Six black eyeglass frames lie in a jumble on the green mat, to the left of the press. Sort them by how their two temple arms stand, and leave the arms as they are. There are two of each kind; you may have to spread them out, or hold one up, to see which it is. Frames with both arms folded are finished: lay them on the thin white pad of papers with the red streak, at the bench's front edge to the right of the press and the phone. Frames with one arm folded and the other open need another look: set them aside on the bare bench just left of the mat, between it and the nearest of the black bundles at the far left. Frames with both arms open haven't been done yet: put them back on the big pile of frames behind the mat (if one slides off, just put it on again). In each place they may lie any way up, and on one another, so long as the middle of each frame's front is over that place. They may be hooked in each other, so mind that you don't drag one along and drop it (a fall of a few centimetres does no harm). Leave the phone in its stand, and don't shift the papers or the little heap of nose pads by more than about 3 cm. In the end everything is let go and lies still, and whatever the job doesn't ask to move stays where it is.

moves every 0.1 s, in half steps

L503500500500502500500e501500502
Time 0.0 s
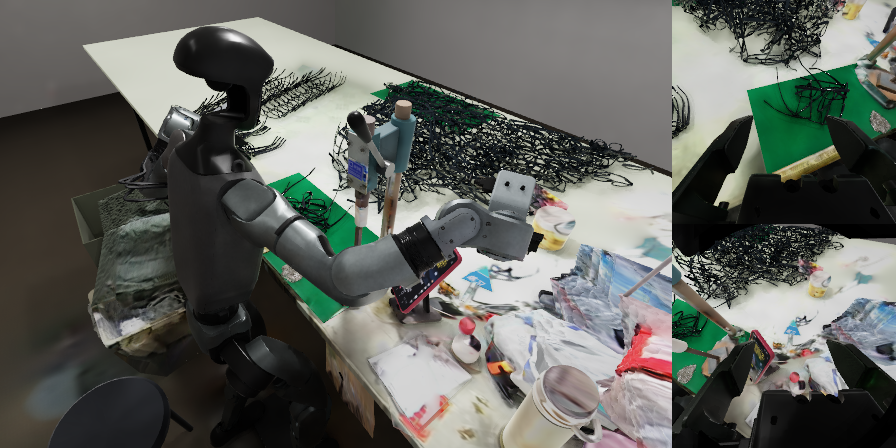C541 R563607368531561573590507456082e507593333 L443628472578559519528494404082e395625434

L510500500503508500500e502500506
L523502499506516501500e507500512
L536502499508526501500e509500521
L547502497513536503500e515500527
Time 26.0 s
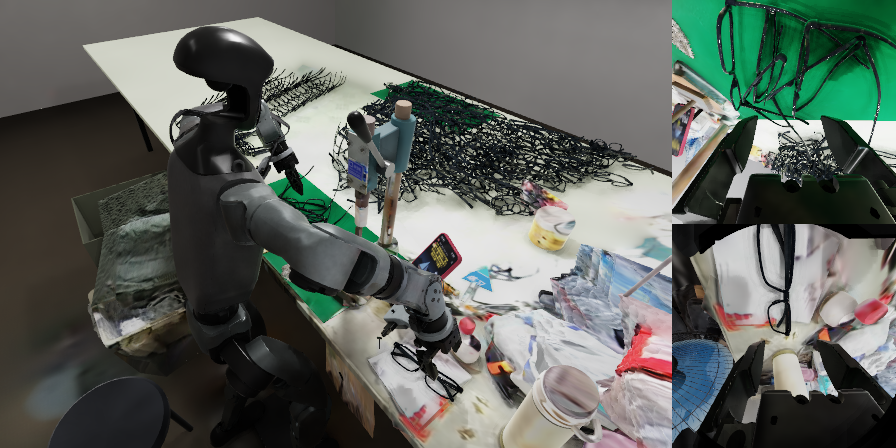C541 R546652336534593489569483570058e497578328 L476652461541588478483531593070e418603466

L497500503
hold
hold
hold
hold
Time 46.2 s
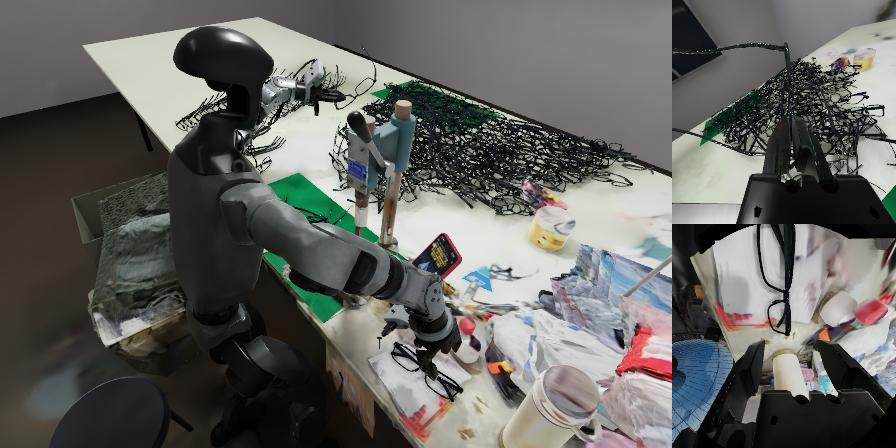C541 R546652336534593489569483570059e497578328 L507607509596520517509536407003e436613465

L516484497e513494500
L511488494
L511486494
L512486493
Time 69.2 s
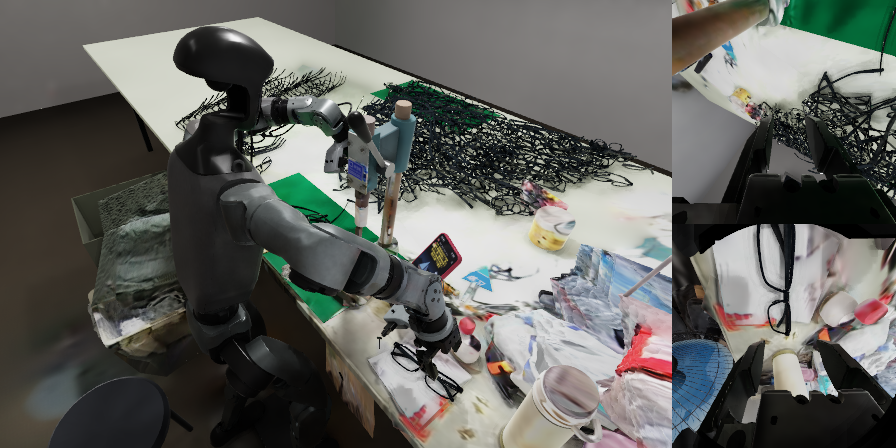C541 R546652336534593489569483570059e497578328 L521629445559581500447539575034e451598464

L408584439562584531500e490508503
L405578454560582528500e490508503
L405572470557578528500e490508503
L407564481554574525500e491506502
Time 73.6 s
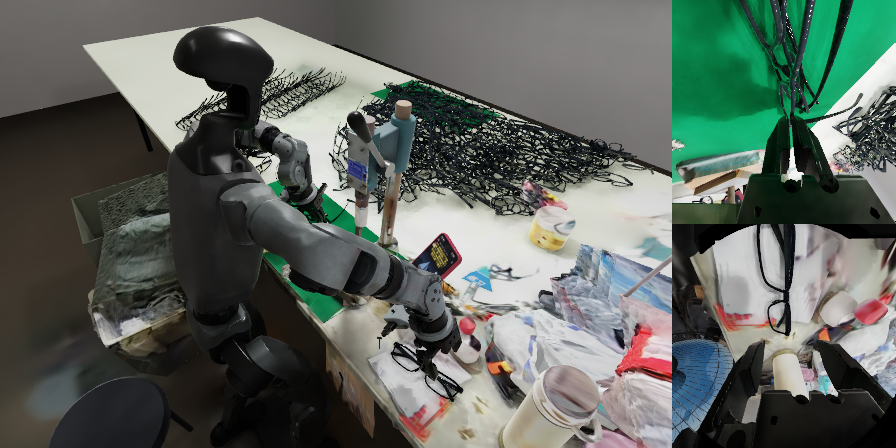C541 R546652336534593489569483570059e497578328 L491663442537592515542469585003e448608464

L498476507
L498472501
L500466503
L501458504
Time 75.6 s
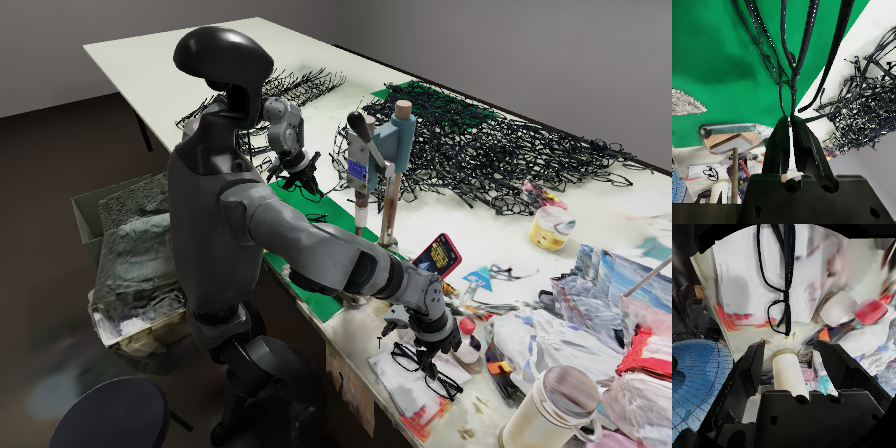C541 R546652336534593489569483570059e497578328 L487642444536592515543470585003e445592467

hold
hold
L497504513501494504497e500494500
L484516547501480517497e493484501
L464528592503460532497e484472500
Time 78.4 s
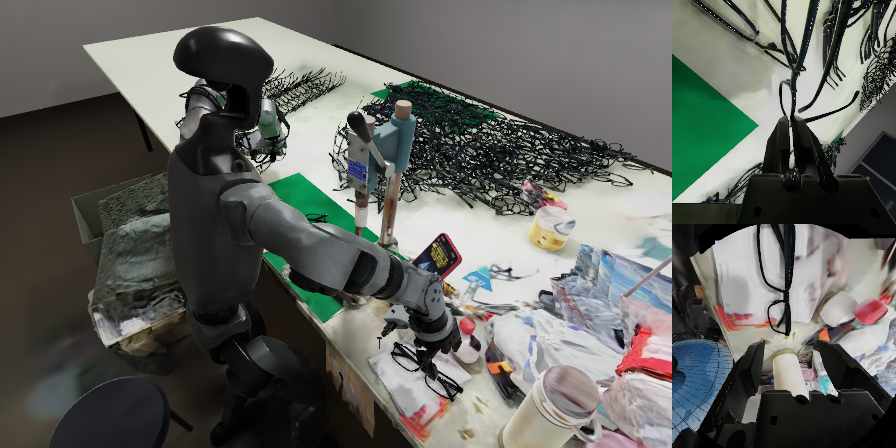C541 R546652336534593489569483570059e497578328 L455654515501581559486441580003e430586467

L490500513
L495498507
L495500504
L497500503
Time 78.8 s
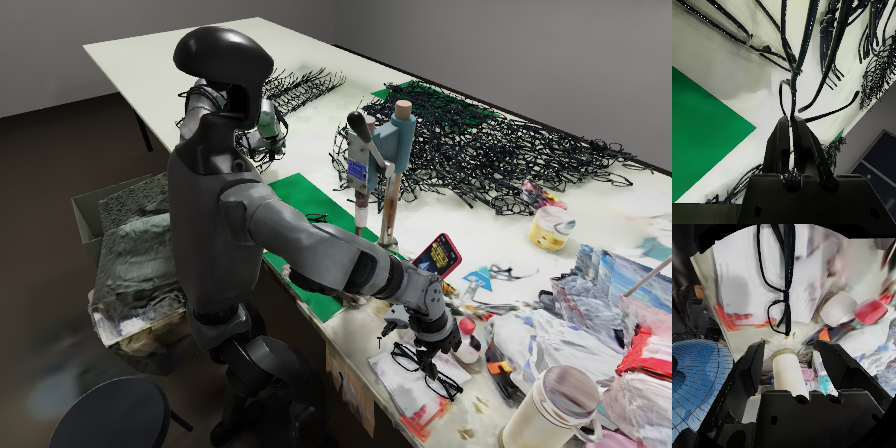C541 R546652336534593489569483570059e497578328 L455654516501580560487441580003e430586467

L497500503
L497500503
hold
hold
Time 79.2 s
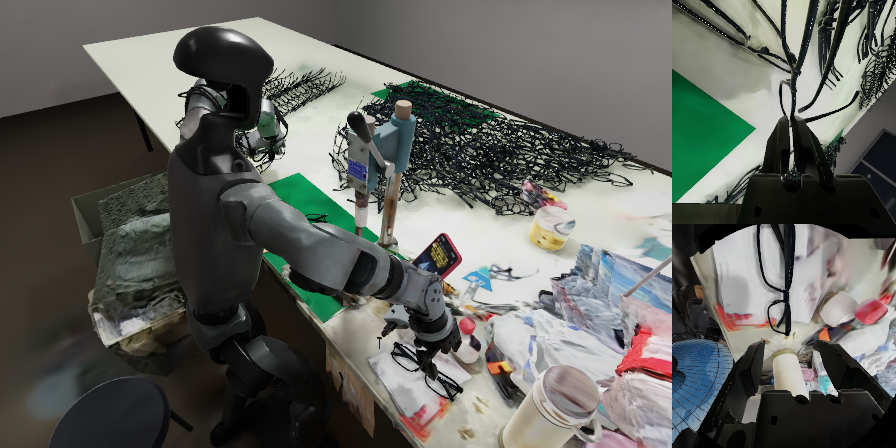C541 R546652336534593489569483570059e497578328 L454654516501580560487441580003e430586467

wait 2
L500512500
L500524500
L501530502
L506530501
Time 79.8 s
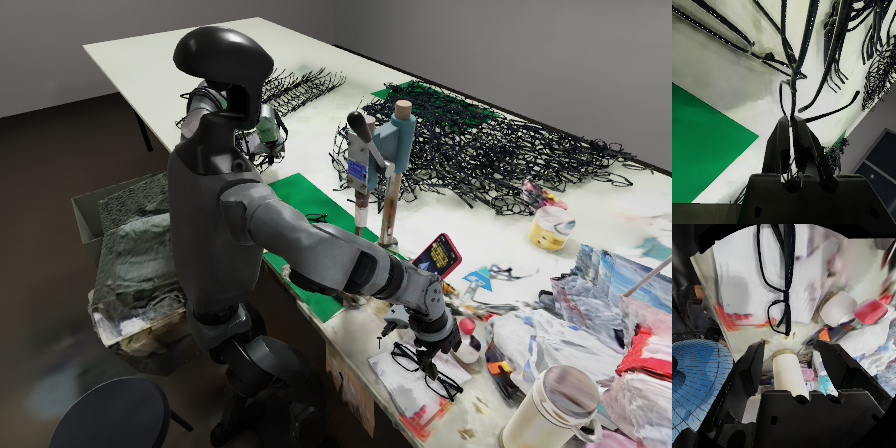C541 R546652336534593489569483570059e497578328 L454658516500580560489440579003e431588468

L506528501
L506524501
L504512502502498496524
L503504500502498499524
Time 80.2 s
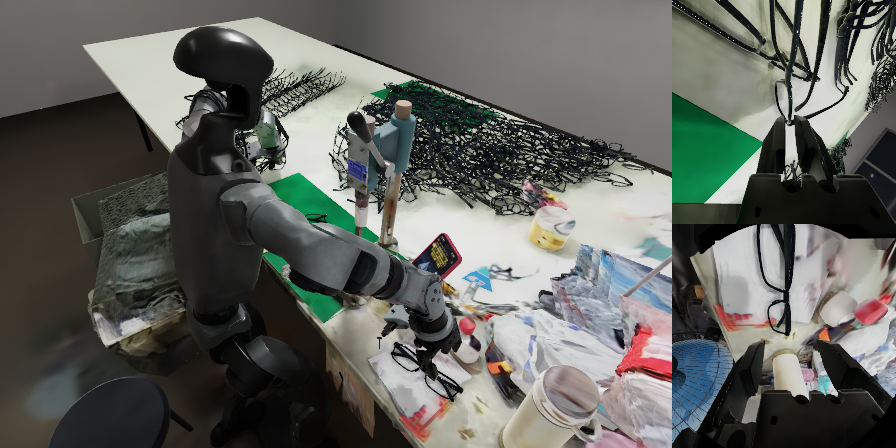C541 R546652336534593489569483570059e497578328 L454662516501579561489440579016e433591468

L503500500502498499517
hold
hold
hold
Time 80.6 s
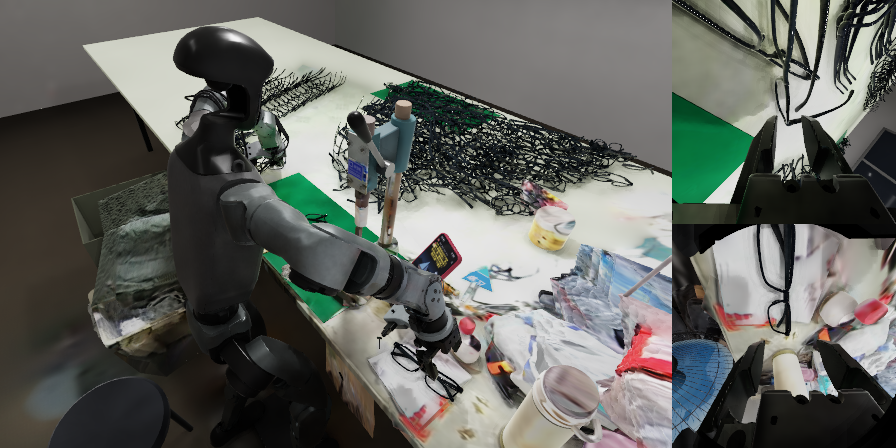C541 R546652336534593489569483570059e497578328 L454662517501579561488439579026e433591468

hold
L501490494
L500478490
L500470484
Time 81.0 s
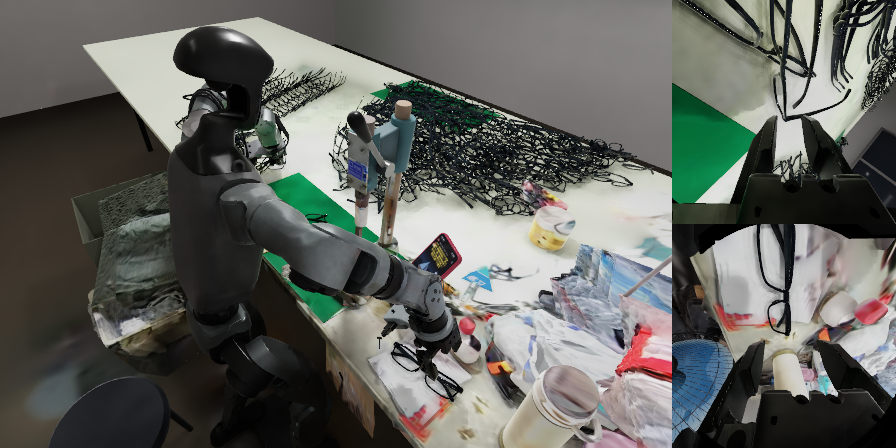C541 R546652336534593489569483570059e497578328 L455661516502579561487439578026e432590468

L497470484
L499472483
L497472484
L499472483
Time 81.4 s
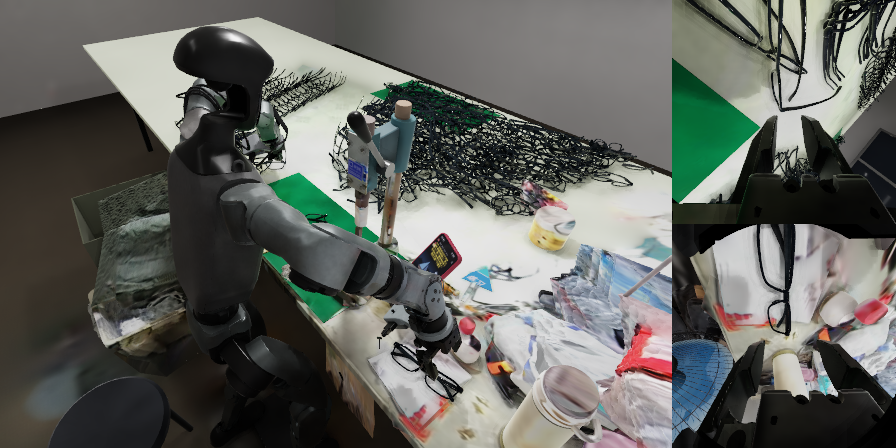C541 R546652336534593489569483570059e497578328 L455654513501579561486440579026e429586467

L500472484
L501482489
L501492494
L503498497
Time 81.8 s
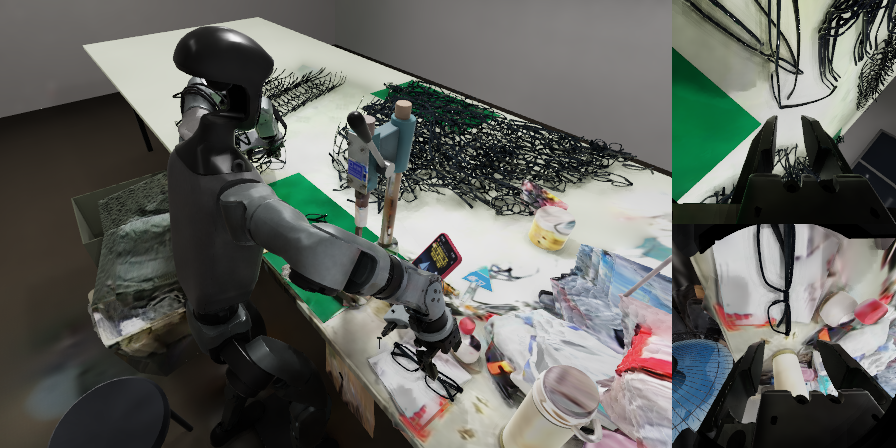C541 R546652336534593489569483570059e497578328 L454652512500580560486440579026e427584467

L504496499
L506496501
L506496501
L506498501
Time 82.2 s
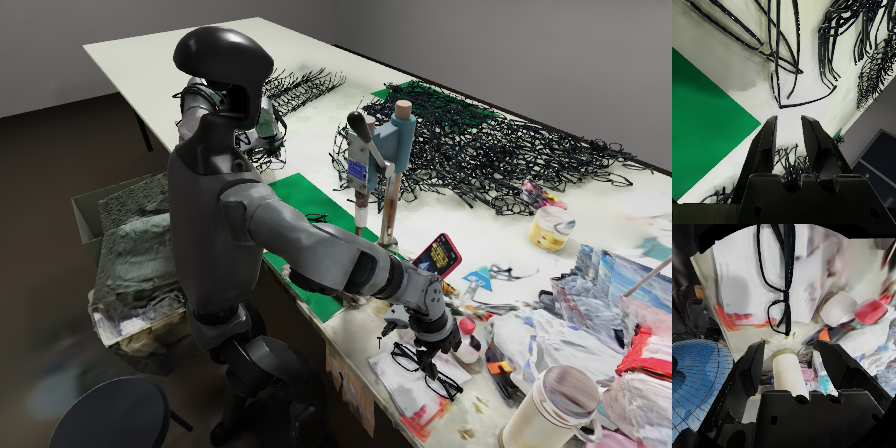C541 R546652336534593489569483570059e497578328 L454652512501580561487440579026e427584467

L504498499
hold
hold
hold
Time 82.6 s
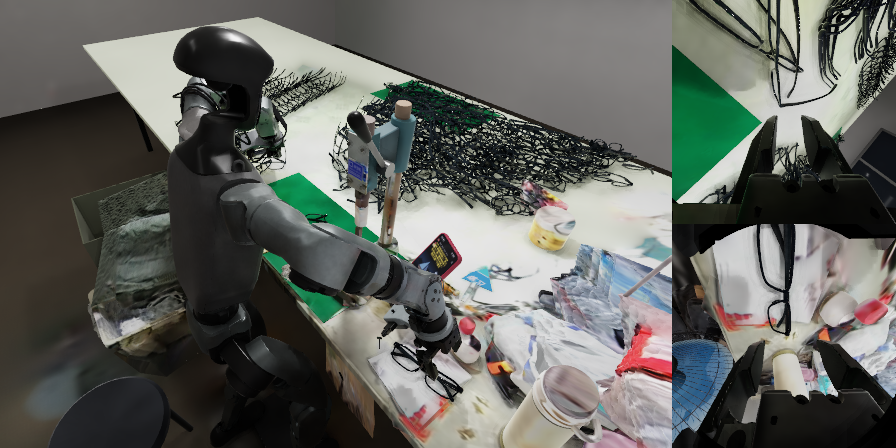C541 R546652336534593489569483570059e497578328 L455651512501580561487440579026e427584467

hold
L505504491496500498500e500500500
L519514463486502493500e500502500
L535524424473504489500e497504500
L551532380460506486500e497506500
L554530346452510486500e496508501
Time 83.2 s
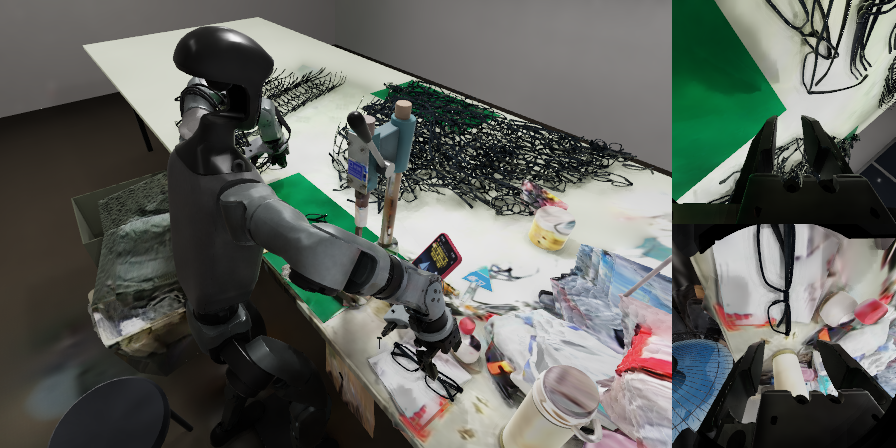C541 R546652336534593489569483570059e497578328 L461655498508587548487453587026e427585467

L554520320446514485500e494506499
L543504308444520489500e493506501
L525492308445524493500e494506499
L507480323449526498500e493506501
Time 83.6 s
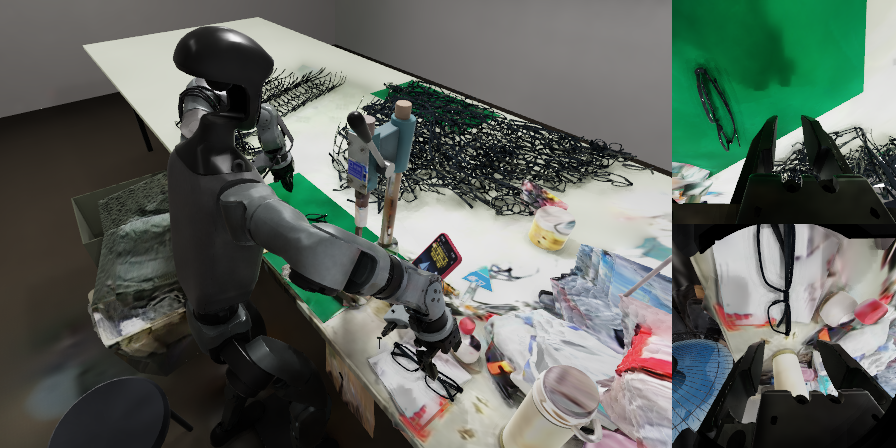C541 R546652336534593489569483570059e497578328 L468656467518597518496482598026e426586467

L493476347457526502500e494504499
L484476381467522504500e494504499
L483484420478514502500e497502500
L487492456487506503500e497502500
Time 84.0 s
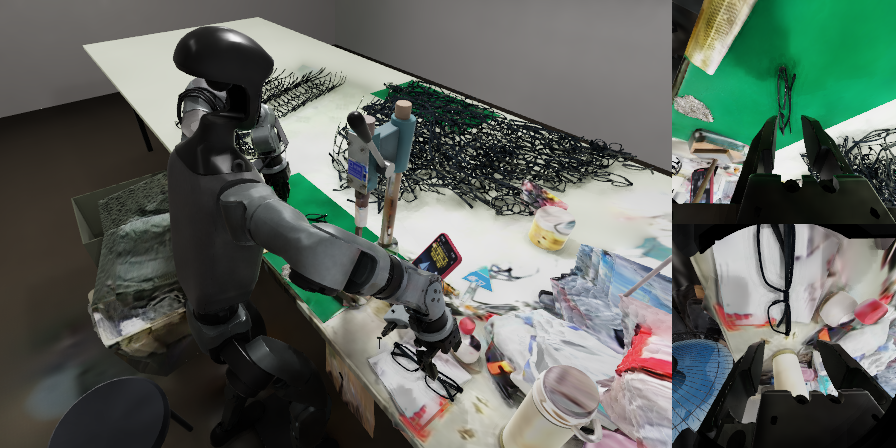C541 R546652336534593489569483570059e497578328 L467652450518598500508498600026e425587467

L491498479493502504500
L493500488494500502500
L494502489
L494502489
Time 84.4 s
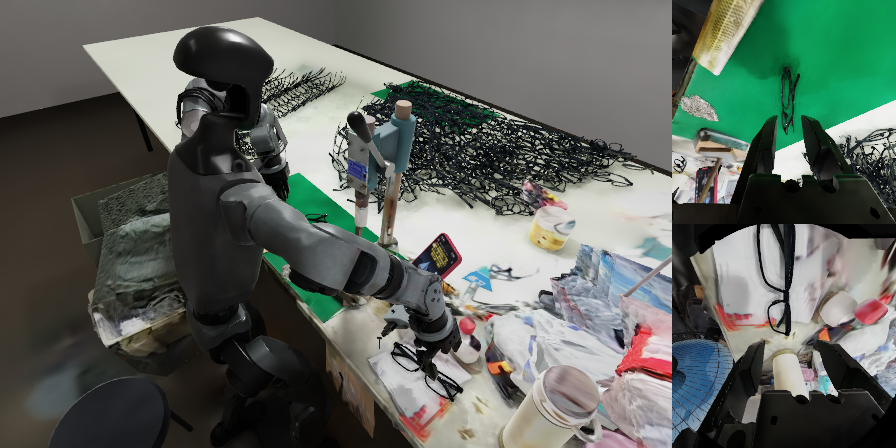C541 R546652336534593489569483570059e497578328 L467651449518598500509499600026e425587467

L494504492
L495502491
L496502495
hold
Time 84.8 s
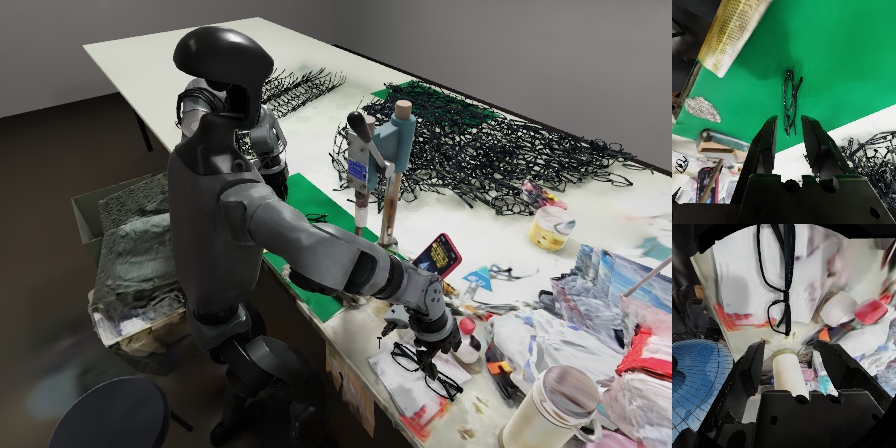C541 R546652336534593489569483570059e497578328 L466652448517598498509500600026e425587467

hold
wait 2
L504510502502498499500
L507522505503496497500
L509528508505496496500
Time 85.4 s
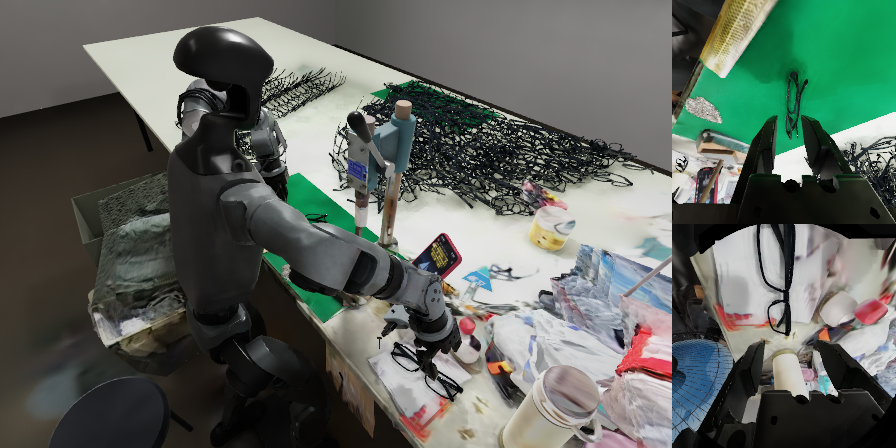C541 R546652336534593489569483570059e497578328 L466654447517598497507502600026e426588467

L509530508506498498500
L512532508
L510534509503498497500
L509528511505496496500
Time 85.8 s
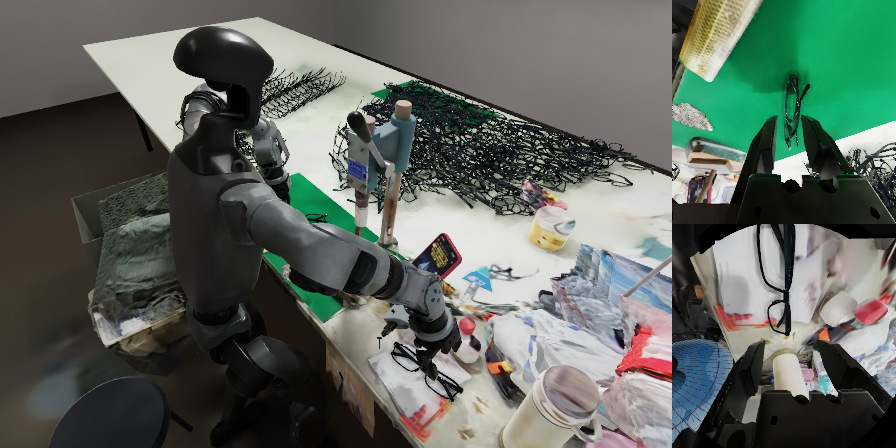C541 R546652336534593489569483570059e497578328 L467659447518598498507500600026e428590468

L509526508
L509528505
L508524506
L506518508
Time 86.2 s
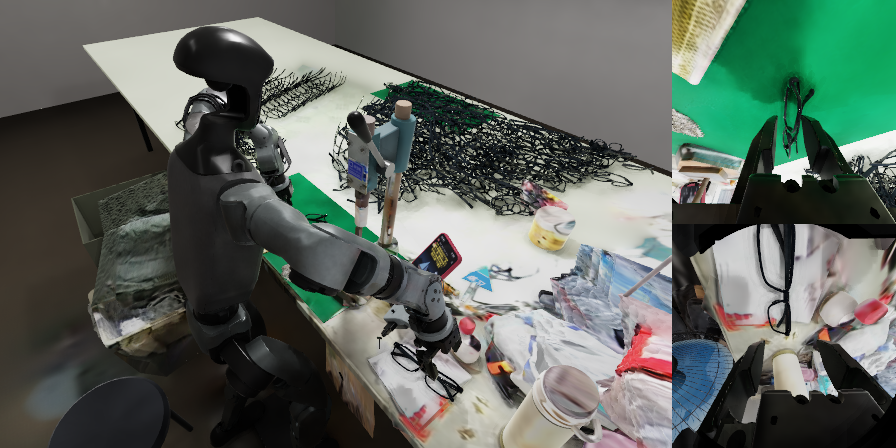C541 R546652336534593489569483570059e497578328 L468664448519598500506499600026e429593468

L506516508
L504512505
L503506503
L501502504500500500473
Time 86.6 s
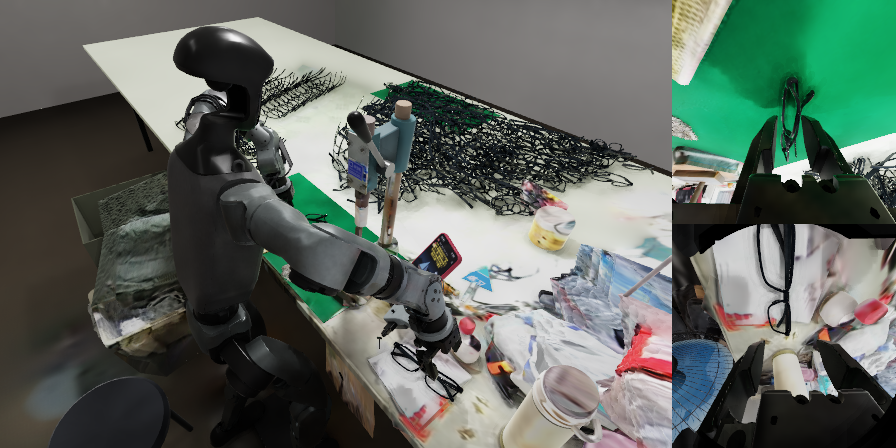C541 R546652336534593489569483570059e497578328 L469666448519598500505499600020e430594468

L501502504501502502473
L500502503501502502487
hold
hold
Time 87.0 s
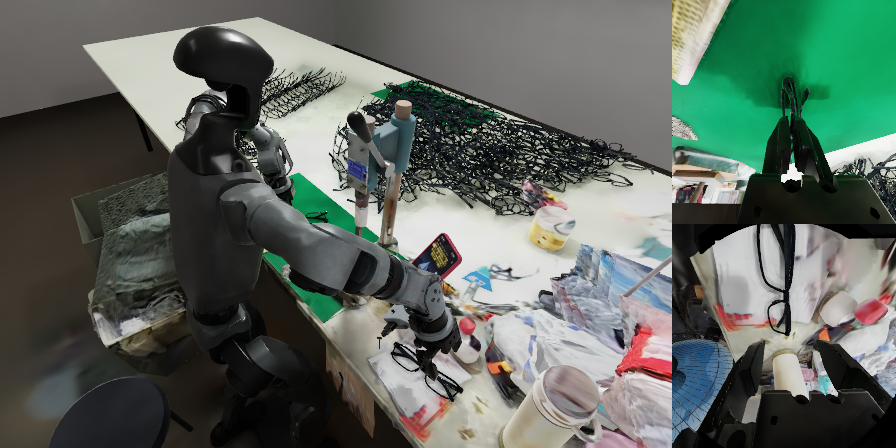C541 R546652336534593489569483570059e497578328 L469666448519598500506499600003e430594468

hold
L500488503
L501476502
L500478500
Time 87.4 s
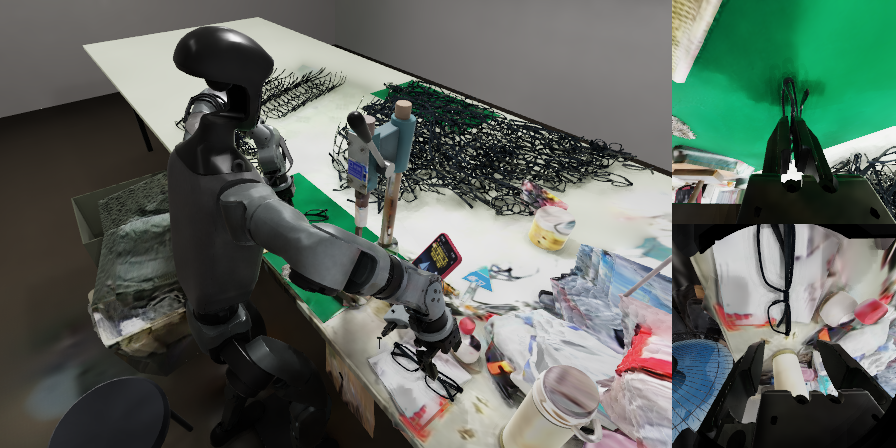C541 R546652336534593489569483570059e497578328 L469664450519598501506498600003e430593468

L499476493
L501470494
L503464495
L501464494
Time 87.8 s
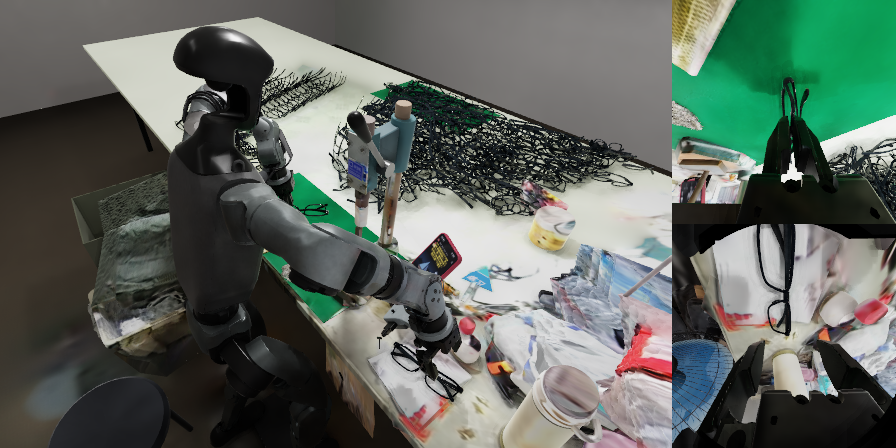C541 R546652336534593489569483570059e497578328 L469659450519598501506498600003e429590468

L501464494
L499464493
L499472493
L499472493
